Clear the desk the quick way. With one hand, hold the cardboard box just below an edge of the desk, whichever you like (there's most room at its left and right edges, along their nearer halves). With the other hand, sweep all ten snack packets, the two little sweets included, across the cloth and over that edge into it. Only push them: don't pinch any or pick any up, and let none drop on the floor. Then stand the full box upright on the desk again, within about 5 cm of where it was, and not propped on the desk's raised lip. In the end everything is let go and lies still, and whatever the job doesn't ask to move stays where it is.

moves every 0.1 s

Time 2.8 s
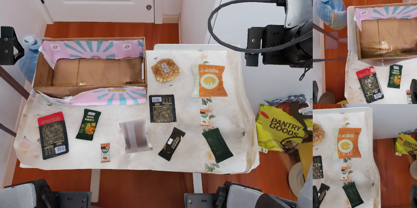C565 R559606329500589546600501498098 L419605329499588547600502499098

R488507505498500500460 L505508497499504501460
R476514511496499500460 L511515495497509502460
R469521515495500500468 L515518493497513504472
R469524517494502500485 L517515493499515505490
R470524516494504500493 L517514492500515505500
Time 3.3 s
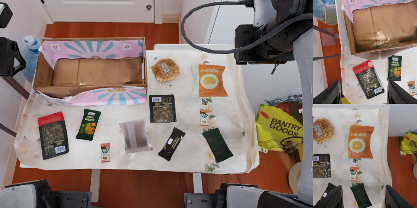C565 R549612334498591542600501504045 L423612327502591541599503490050

R470522516495504500500 L516514492500515505500
R470522516495505500500 L516516492499516505500
R470522516495504500500 L516516493499516505500
R470523516494504500500 L516516493499516504500
R470522516495504499500 L516516493499516504500
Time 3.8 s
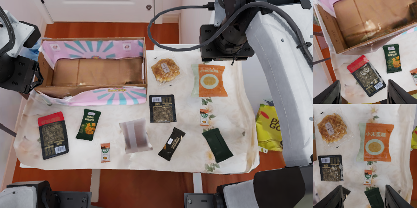C565 R534622340498595532600501505045 L430622324505594535595506469050

R468520518496504499500 L516516493499516504500
R468516519497503500500 L516516493499516504500
R468514521498503500500 L516517493499515504500
R467513522499503501500 L516516493499515504500
R466514521499503501500 L516516493499515504500
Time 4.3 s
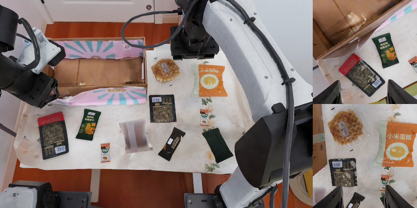C565 R520632347499597523600500505045 L437631320507596528587508450050

R465515521498503501500 L515516494499515504500
R465515521498502500500 L515517493499515504500
R465515521497502500500 L515517493499515504500
R466516519497502500500 L516517493499516504500
R466517518497502500500 L516517494499516504500
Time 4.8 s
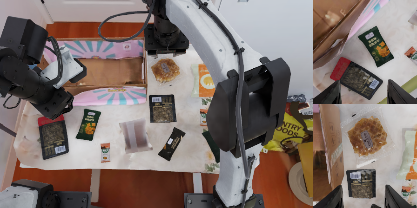C565 R505640354499598517600500506045 L444640317508597522575509434050

R465517517496501500500 L515518494498515504500
R465517517496501501500 L518523493497517504500
R465518518497501501500 L521528492496519505500
R476511511498502502500 L522532490495521505500
R486504505 L522532489494521505500
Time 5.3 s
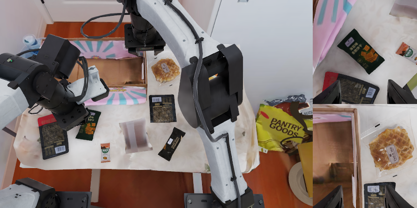C565 R494648361500599512600499507045 L452651313506599514556508418050

R494498502 L522532489494522505500
R495496502 L523531490494522505500
R496498501 L521529490495521505500
R496499501 L518526491496518505500
R496499501 L515521493497515504500
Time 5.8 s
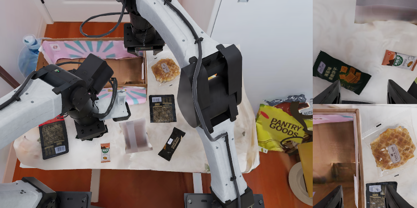C565 R493648361499599512600500506045 L460663309502600505532504405050

R496499501 L509513496498510502500
R496499501 L507510497498508502500
R497500500 L508510497499508501500
R497500501 L509511497498508501500
R497500500 L507510496498507501500
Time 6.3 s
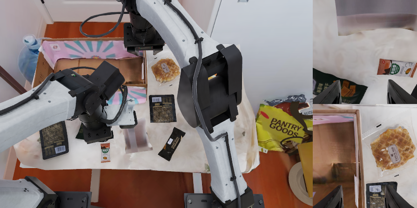C565 R493648361499599513600500506045 L463668308500600502523502403050

R497500500 L507509497498507501500
R497500500 L507508497499507501500
R497500500 L507508497499507501500
R497500500 L506508498499506501500
R497500500 L504506499499504501500
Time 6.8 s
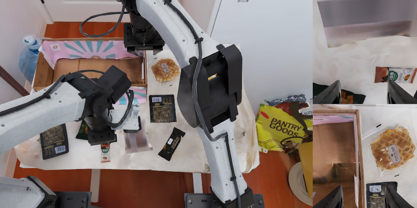C565 R493648361499599513600500506045 L465670307498600500516500401050

R497500501 L503503499499503500500
R497500500 L503501500
R497500501 L503501500
R497500500 L503501500
R497500500 L503501500
R497500501 L503501500
R497500501 L503501500
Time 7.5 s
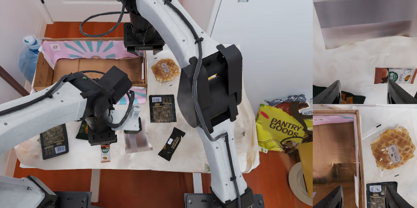C565 R493647361499599513600500506045 L465671307498600500515500401050

R497500501 L503501500
R497501500
R497501500
R498501500
R498501500
R497515496494500500500 L503503499
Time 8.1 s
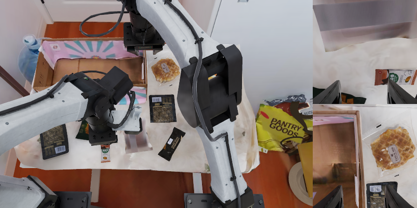C565 R493647361499599512600500506045 L466671307498600500514500401050

R497529493488500499500 L505507498
R496539494487500500485 L505510497
R496539497490500501485 L504511496
R498525497494500501493 L502508496
R499521498497500501500 L502507496
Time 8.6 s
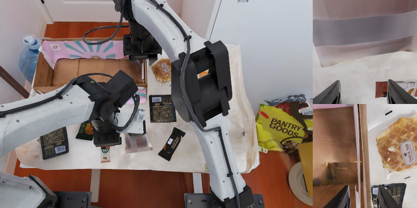C565 R492659359500600500600500506030 L468674307499600501512501401050

R500522499 L502507497
R501522498 L502507497
R501517498 L501506496
R501513498 L500504497
R501510498 L501505497
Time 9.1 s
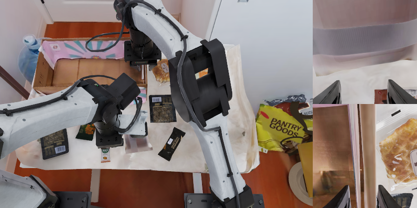C565 R492665358500600499600500506030 L469676306499600501512501401050

R501508498 L502507497
R501506500 L502508496
R501505499 L502508496
R501504499 L502507496
R501503499499500500470 L500505497
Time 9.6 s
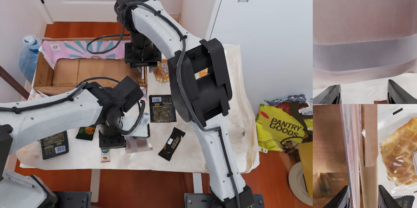C565 R492667358500600499600500506030 L471679306499600501512501401050

R500502500499500501470 L499503497
R500502500499500501492 L499503497
L499503497
R501502500 L499503497
R501502500 L499503497
R501502500 L499503497
R501502500 L499503497
R501502500 L499503497
R501502500 L499503497
R501502500 L499503497
L499503497
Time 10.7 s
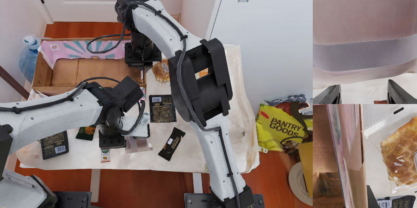C565 R492667358499600498600501505004 L471679306499600501512501401050

L499503497
R501502500 L499503497
L499503497
L499503497
L499503497
L499503497
L499503497
R501487502501500500497 L499503497
R503472503502500501497 L499503497
R503461506504500502497 L499503497
R505454506506500502497 L499503497
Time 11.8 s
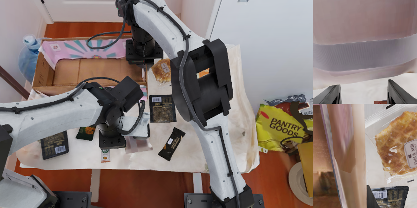C565 R493662357500600497600500505004 L471679306499600501512501401050

R502447508509500505497 L499503497
R500443506510499506497 L499503497
R507446498510503506497 L499503497
R515448493510506507497 L499503497
R527455484508511506497 L499503497
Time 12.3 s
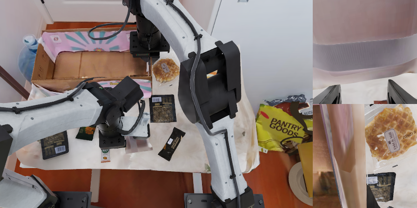C565 R498652355500600499600500503004 L471679306499600501512501401050

R532463482508514506497 L499503497
R533471479506516505497 L499503497
R532476477505516505497 L499503497
R532477477505516505497 L499503497
R531477478505516505497 L499503497
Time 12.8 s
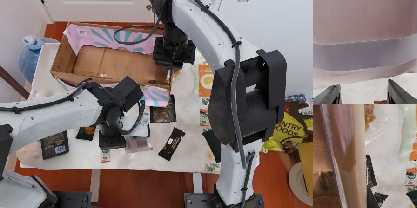C565 R514650346500600499599500484004 L471679306499600501512501401050

R531477479505517505497 L499503497
R531479480505517505497 L499503497
R530480480505516505497 L499503497
R530481479505516505497 L499503497
R529482479506515505497 L499503497
